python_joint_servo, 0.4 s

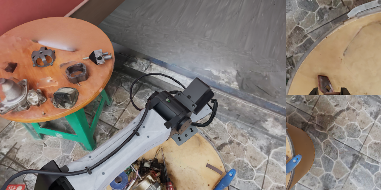R joints -14 77 97 -84 -6 -12, 274 -360 292, 45 0 -90, -1 -100 0, 98. L joints -48 138 133 -62 -8 10, 391 -89 100, 36 -18 -92, -80 -57 -19, 17. Camera 100 18 705, 55 -1 -83, -2 -100 0
right.servo_j([-0.239, 1.347, 1.689, -1.460, -0.103, -0.209])
right.gripper.move(0.098)
left.servo_j([-0.840, 2.414, 2.313, -1.078, -0.142, 0.175])
left.gripper.move(0.017)

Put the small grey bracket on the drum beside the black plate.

left.servo_j([-0.914, 2.504, 2.385, -0.958, -0.183, 0.096])
left.gripper.move(0.000)
